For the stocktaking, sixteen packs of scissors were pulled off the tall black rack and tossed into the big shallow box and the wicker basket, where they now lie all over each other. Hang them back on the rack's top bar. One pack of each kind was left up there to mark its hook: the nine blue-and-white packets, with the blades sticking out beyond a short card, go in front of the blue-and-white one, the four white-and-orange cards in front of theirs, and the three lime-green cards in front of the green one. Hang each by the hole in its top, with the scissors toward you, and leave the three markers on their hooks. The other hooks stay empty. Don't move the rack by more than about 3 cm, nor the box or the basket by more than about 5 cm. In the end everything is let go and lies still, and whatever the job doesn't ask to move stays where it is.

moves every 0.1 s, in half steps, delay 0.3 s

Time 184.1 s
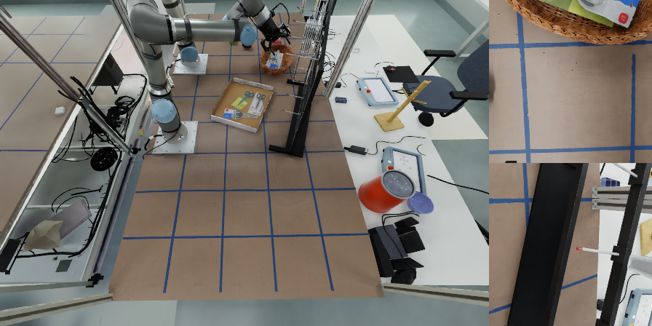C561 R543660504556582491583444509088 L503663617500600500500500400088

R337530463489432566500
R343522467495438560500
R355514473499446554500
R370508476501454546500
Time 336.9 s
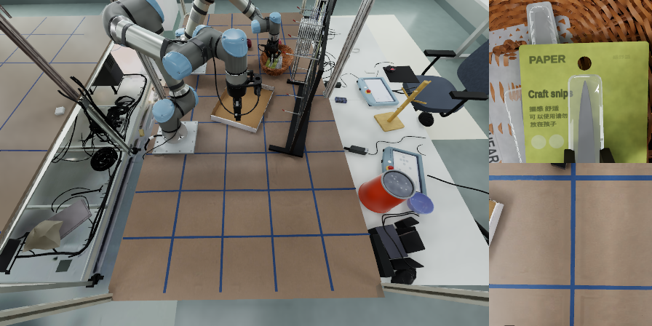C561 R487663399500600500500500400088 L549742612504600503407503536017

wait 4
L500490500
L500480500
L500458500
L500436500
L500422500
L500412500
L500408500
L502406500
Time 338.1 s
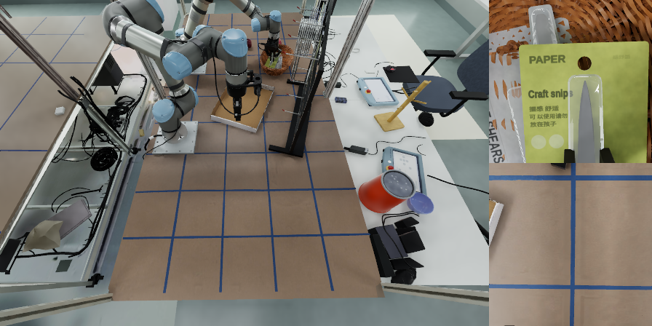C561 R487663399500600500500500400088 L548738612504600503407503536017

L502426500
L502448500
L502468500
L500482500
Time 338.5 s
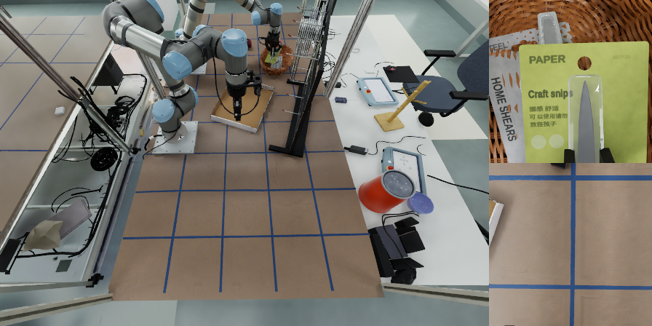C561 R487663399500600500500500400088 L548727612504600503407503536017

L500490500
hold
hold
L500504500
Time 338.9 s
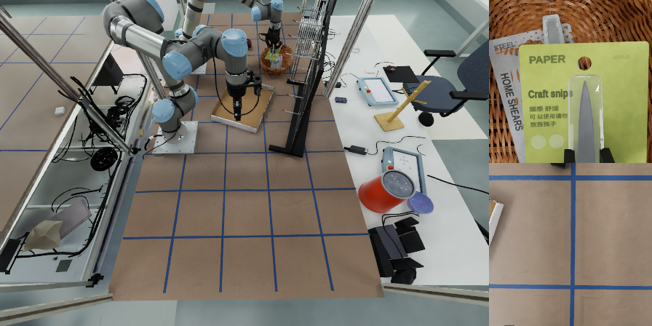C561 R487663399500600500500500400088 L549723612504600503407503536017

L500506500
L500506500
L500506500
L498506500
L498504500
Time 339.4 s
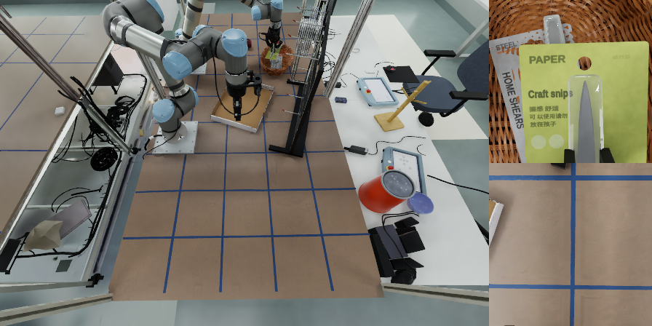C561 R487663399500600500500500400088 L549723612505600503407503536017

hold
hold
hold
hold
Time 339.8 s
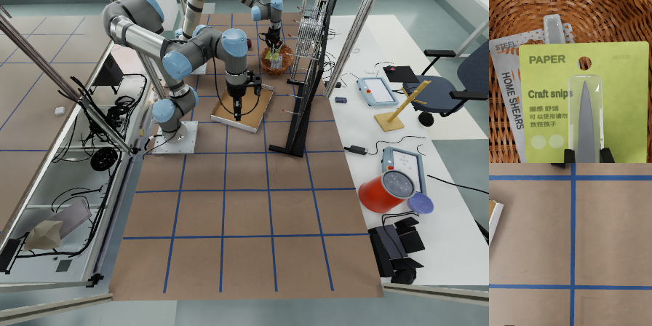C561 R487663399500600500500500400088 L549723612505600503407503536017

L502498496
L504492484504496496490
L509484464506492490490
L515472438510486480490
L516458412512480472490
L518442386513476462490
L514426360511470454490
L509412338509466444490
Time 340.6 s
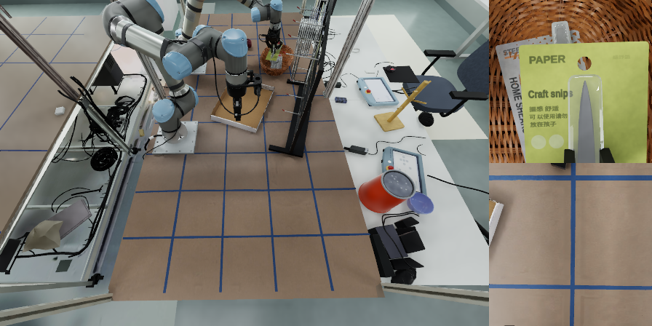C561 R487663399500600500500500400088 L550722607509599506406506532017

L499396318503462436490
L485382304495458430490
L468370295485456424490
L450360289475456422490
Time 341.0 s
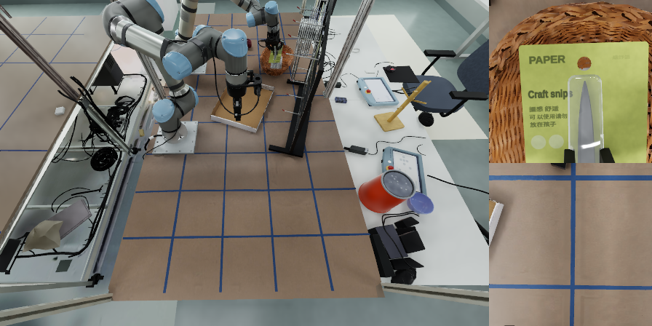C561 R487663399500600500500500400088 L551714590527595513405524521017

L455388339477466438490
L441384339469468439490
L427378343461470439490
L409368338453468437490
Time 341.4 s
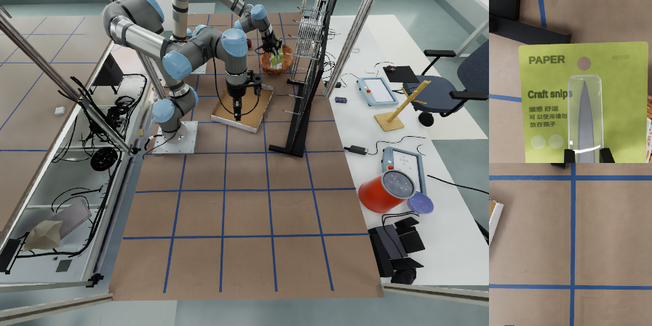C561 R487663399500600500500500400088 L548699566552584515415552502017

L393360338445470435490
L383362348439472437490
L380370364437474443490
L382382386437478449490
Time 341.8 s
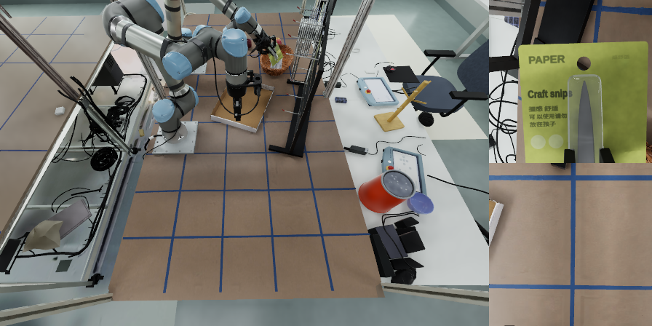C561 R487663399500600500500500400088 L539685547570571511431570483017

L392398408443484459490
L409416430451488467490
L431438451464492477490
L455458471476494484490
